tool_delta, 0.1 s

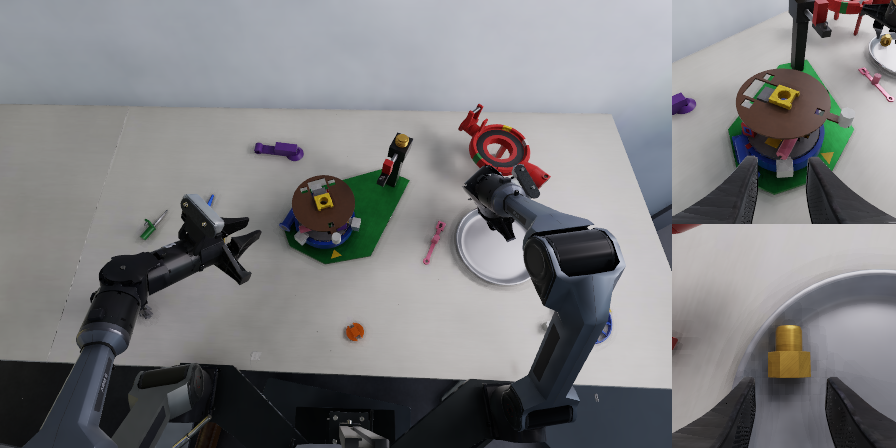R 377 828 408, 46 88 16, 29 2 -96, 40. L -158 640 286, 62 51 60, 69 2 -73, 27. Camera 871, 0 91 42, 100 0 0

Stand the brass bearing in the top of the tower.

R500502509500500500497 L500500500500500500501
